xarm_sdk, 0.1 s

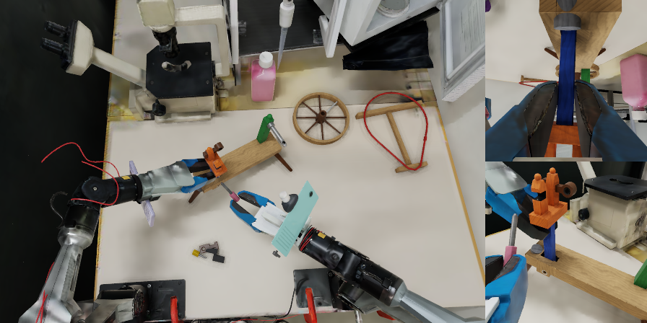R 218 -14 187, 61 76 -25, 78 -63 -1, 12. L 307 48 171, 30 -71 -64, 91 42 -4, 16. Camera 46 -24 984, 32 -1 -95, -7 -100 -1
right.set_servo_cartesian([218.4, -14.2, 187.0, -177.9, -75.8, 49.1])
right.set_gripper_position(73)
left.set_servo_cartesian([306.7, 47.7, 171.3, -176.7, 50.5, 117.1])
left.set_gripper_position(95)

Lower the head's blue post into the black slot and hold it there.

right.set_servo_cartesian([218.4, -14.3, 187.1, -177.7, -75.8, 48.8])
right.set_gripper_position(0)
left.set_servo_cartesian([306.4, 48.4, 160.8, -175.5, 50.2, 118.1])
left.set_gripper_position(0)
